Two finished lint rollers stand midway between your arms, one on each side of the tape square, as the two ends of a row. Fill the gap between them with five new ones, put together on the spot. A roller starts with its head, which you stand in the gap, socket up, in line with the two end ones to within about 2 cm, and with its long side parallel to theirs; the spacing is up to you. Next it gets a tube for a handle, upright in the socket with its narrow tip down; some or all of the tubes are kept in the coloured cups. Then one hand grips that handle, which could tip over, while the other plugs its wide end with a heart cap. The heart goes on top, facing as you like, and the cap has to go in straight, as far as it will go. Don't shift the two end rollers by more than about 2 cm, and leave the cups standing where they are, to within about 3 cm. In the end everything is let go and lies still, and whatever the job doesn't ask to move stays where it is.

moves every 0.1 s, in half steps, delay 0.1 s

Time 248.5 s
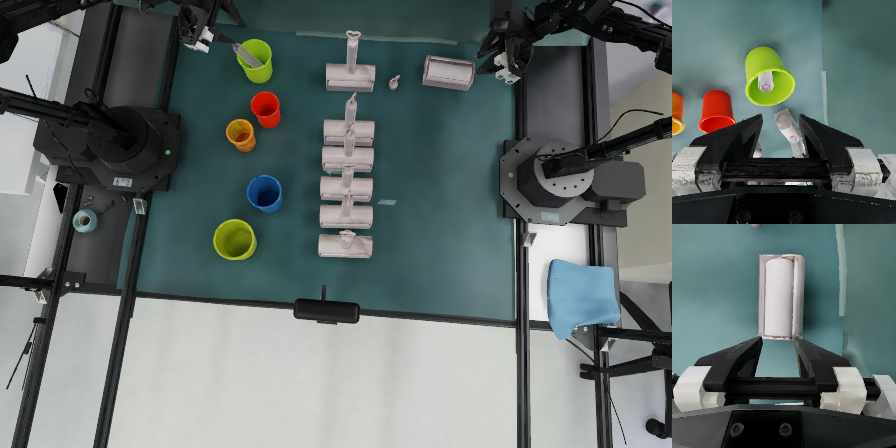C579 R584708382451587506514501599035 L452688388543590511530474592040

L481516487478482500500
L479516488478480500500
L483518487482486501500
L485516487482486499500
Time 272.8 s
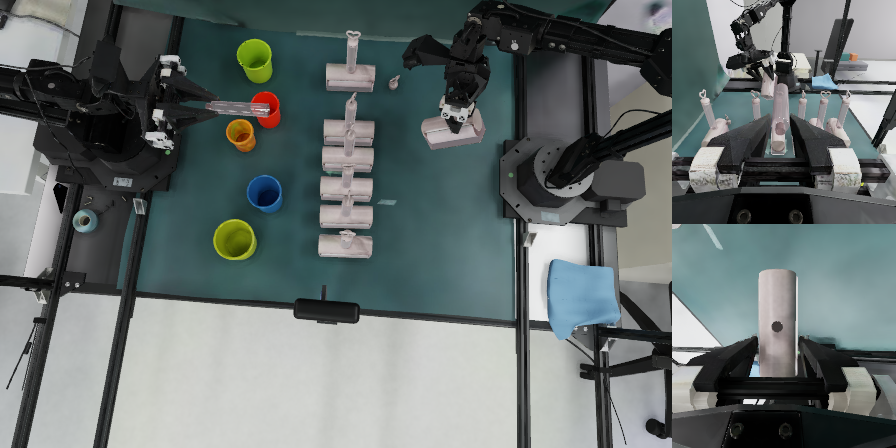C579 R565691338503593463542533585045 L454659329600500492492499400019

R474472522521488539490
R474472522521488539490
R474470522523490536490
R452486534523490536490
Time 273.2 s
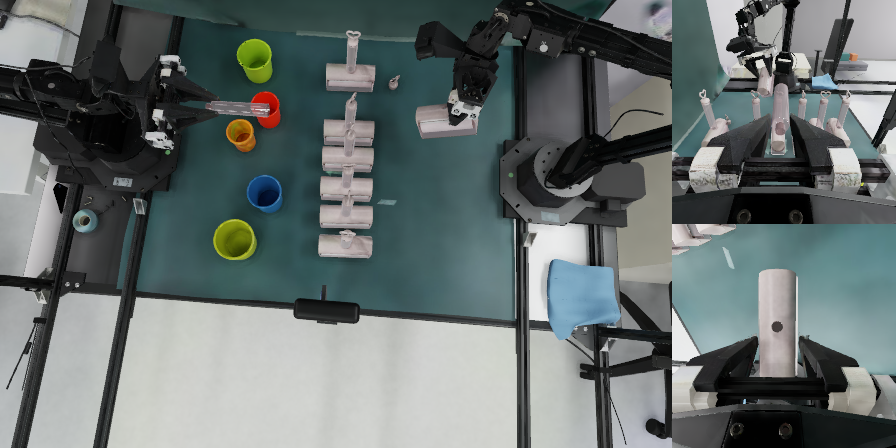C579 R562685340484596475526528592045 L454659329600500492492499400019

R433502541523490534490
R446510534514496523490
R446520534511496515490
R436528535511496515490
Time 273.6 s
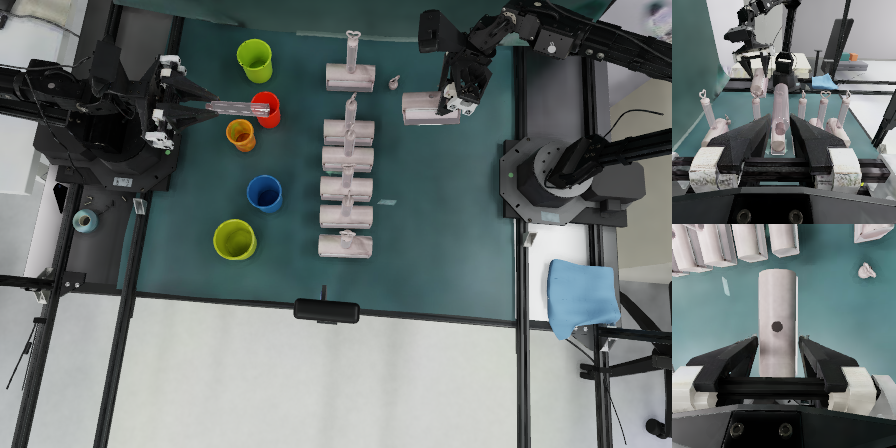C579 R553686346471594484517521596045 L454659329600500492492499400019

R423534542513494519490
R436522533511496515490
R436522535511498515490
R429524540515496517490
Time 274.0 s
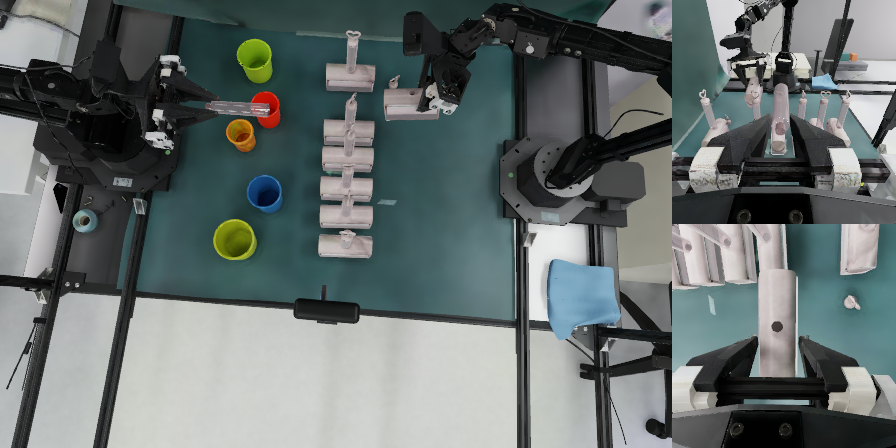C579 R545691351464593490511515598045 L454659329600500492492499400019

R419530546520496521490
R435520537515498517490
R436522535513500513490
R429528538513498513490
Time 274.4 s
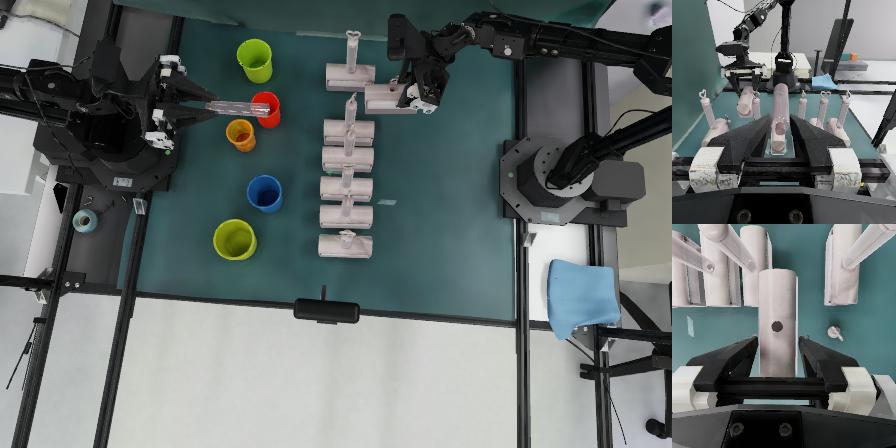C579 R535696356457590497507507600045 L454659329600500492492499400019

R425534538515498515490
R438524531513500513490
R446520522507502510490
R451522514504502506490
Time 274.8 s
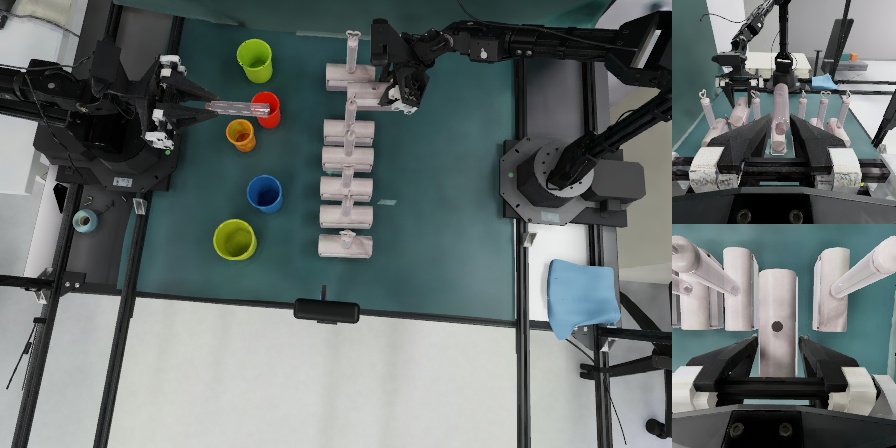C579 R526702360452588502505501600045 L454659329600500492492499400019

R453522512
R457516511
R463512511
R467508513
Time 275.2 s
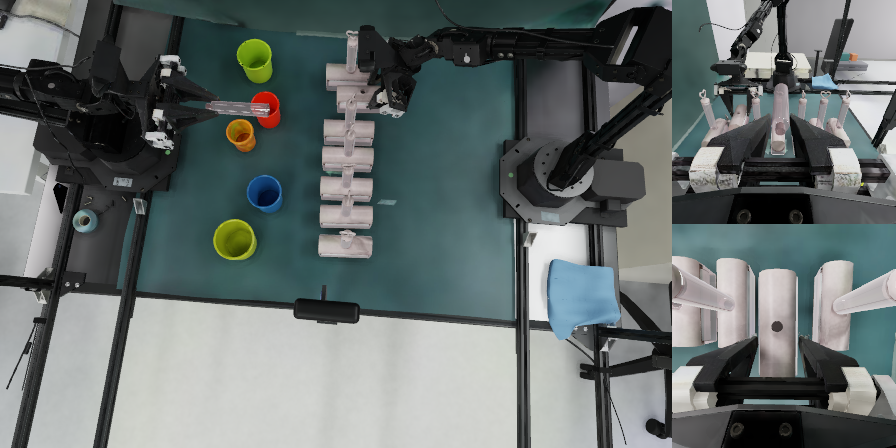C579 R521706361452588502504500600045 L454659329600500492492499400019

R469506510
R471504510
R471504510
R471504510
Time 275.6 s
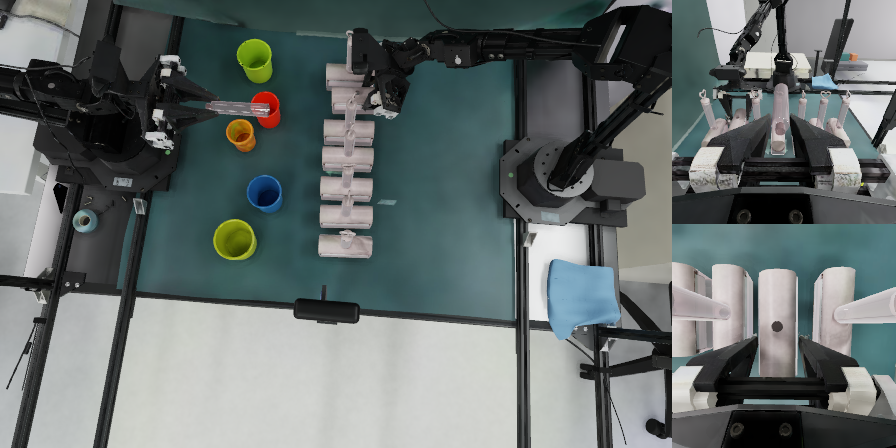C579 R519708361452588502504500600045 L454659329600500492492499400019

R475502510
R479498510
R481494509
R483494507
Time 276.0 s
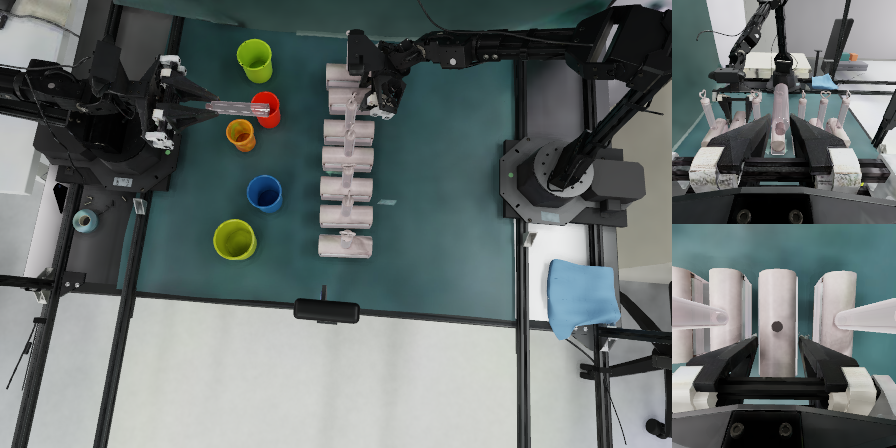C579 R518709361452588502504500600045 L454659329600500492492499400019

R485494507
R483494507
R486496507
R492496505
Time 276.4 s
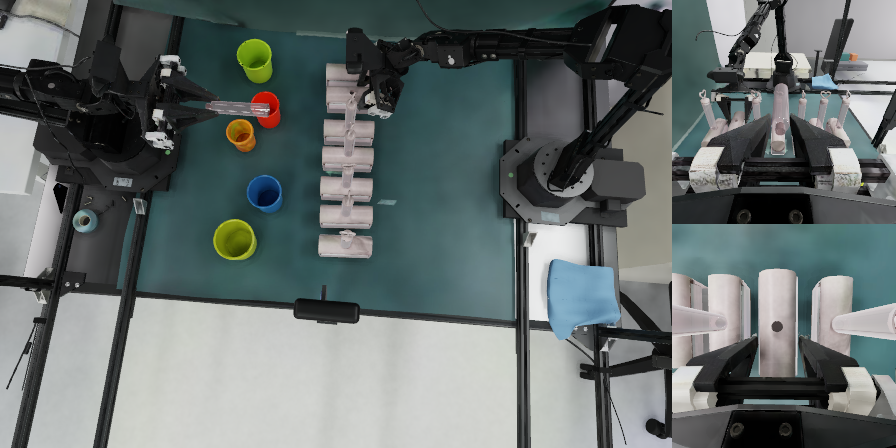C579 R516709362451587503505499600045 L454659329600500492492499400019

R496498502
hold
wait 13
R500514498
R500524498
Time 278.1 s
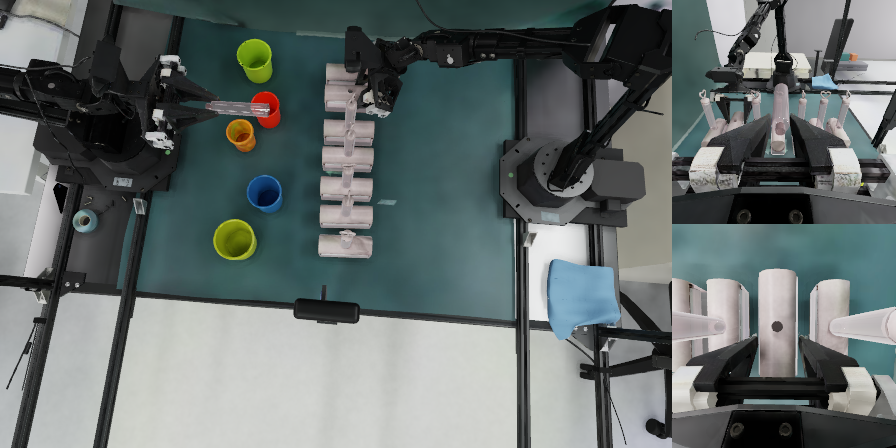C579 R515709362450587503506499600045 L454659329600500492492499400019

R502528496
R506526496
R508524495
R510526495
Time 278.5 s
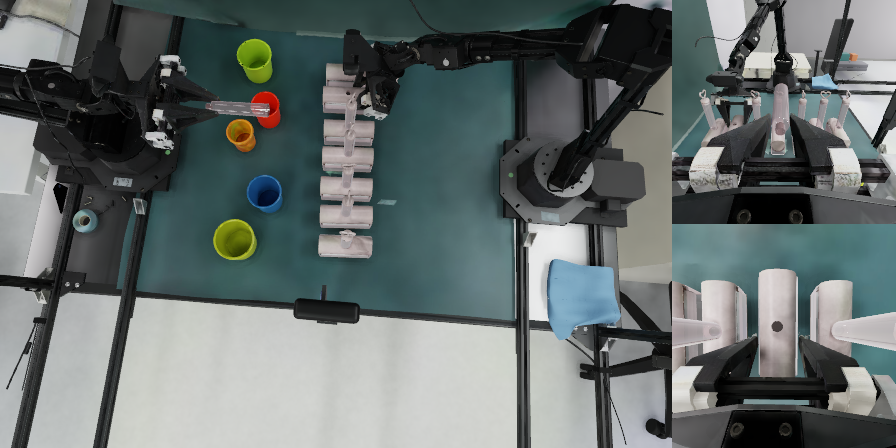C579 R515712363449586504506499600045 L454659329600500492492499400019

R508524495
R510526495
R508522495
R508518495
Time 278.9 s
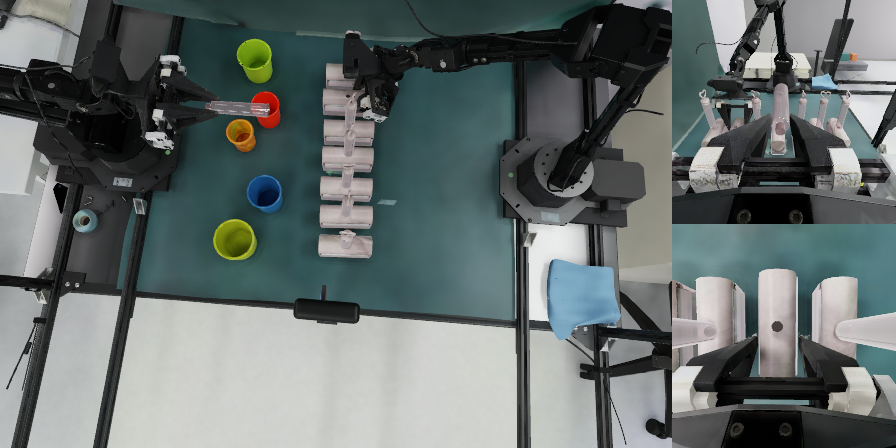C579 R514714362449586504506499600045 L454659329600500492492499400019

R510512495
R510510495
R510510495
R508508495
R510508495
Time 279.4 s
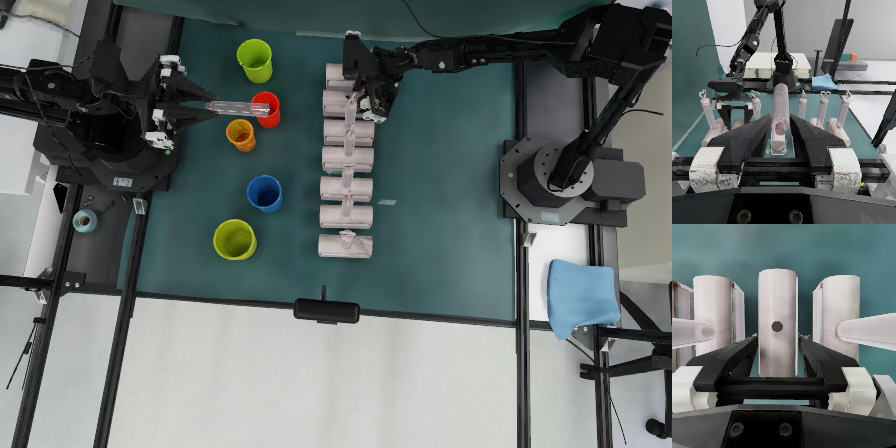C579 R515715362449586504506499600045 L454659329600500492492499400019

R506506498
R504504498
R502504498
hold
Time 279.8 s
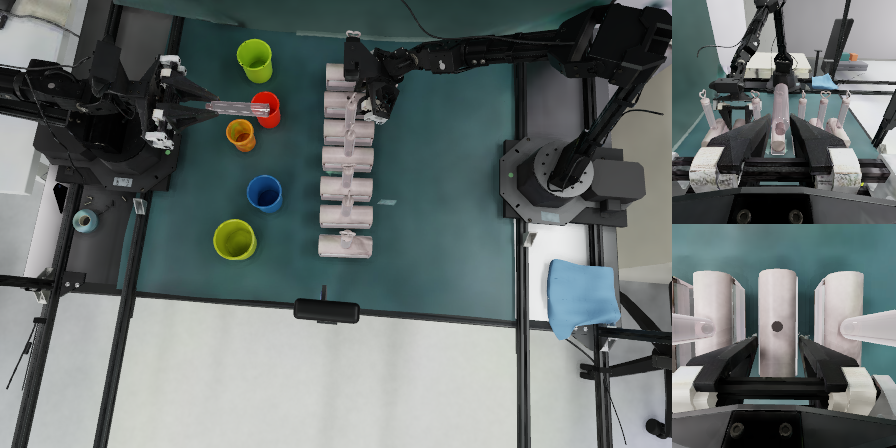C579 R515716362450586503506499600045 L454659329600500492492499400019

R504502498
R502502498
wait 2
R502502500500498500514
R502502498500498500505
R502504500
R498496502
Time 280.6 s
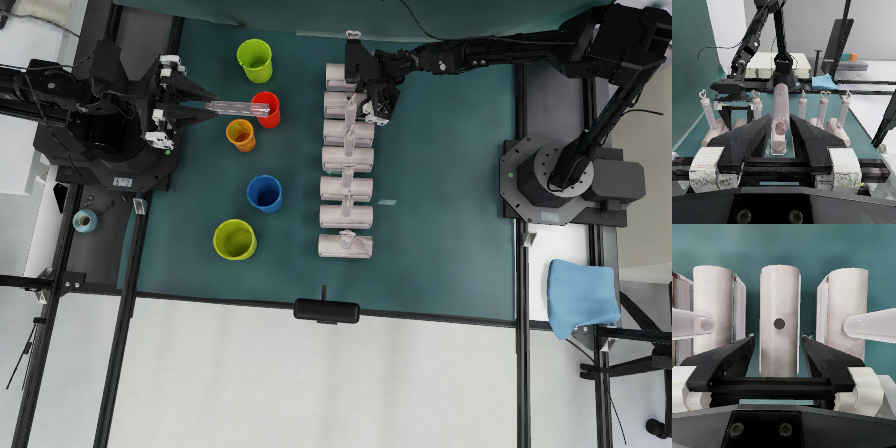C579 R516716361450587503505499600050 L454659329600500492492499400019

R498498502
R496496502
R498496502
R510470501 L528500498
R526444500 L558498496502498502490
R536420501502502504500 L576492494
